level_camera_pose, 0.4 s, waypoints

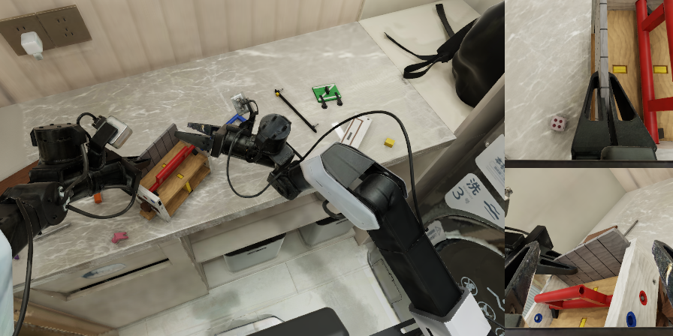R -131 541 418, -96 -14 23, 9 66 74, 94. L -220 567 361, 45 61 66, 82 0 -57, 5. Camera 675, 0 85 52, 100 0 0
R467635355404486523509566574094 L445642340545561566582500443005

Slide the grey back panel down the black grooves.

L445646340545561565582500443000
